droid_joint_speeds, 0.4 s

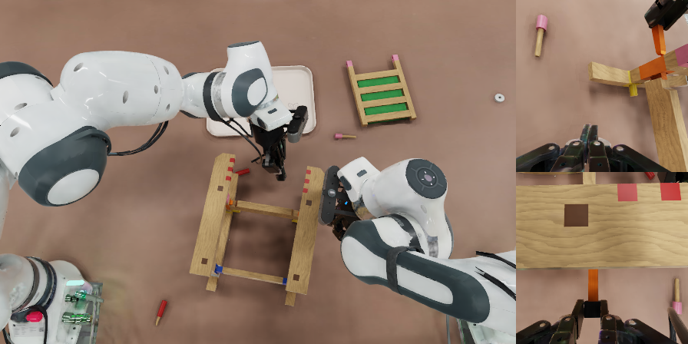R joints -2 -27 82 -161 77 155 -65, 147 -154 98, 6 25 -97, 98 -20 1, 19. L joints -53 40 1 -98 -43 119 80, 272 -30 53, -57 -23 -79, -81 30 50, 0. Camera -82 7 1034, 35 2 -94, -1 -100 -2

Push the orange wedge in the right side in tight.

[0.00, -0.01, 0.00, 0.00, 0.01, -0.01, -0.01, 1.00, 0.00, 0.00, 0.00, 0.00, 0.00, 0.00, 0.00, 1.00]
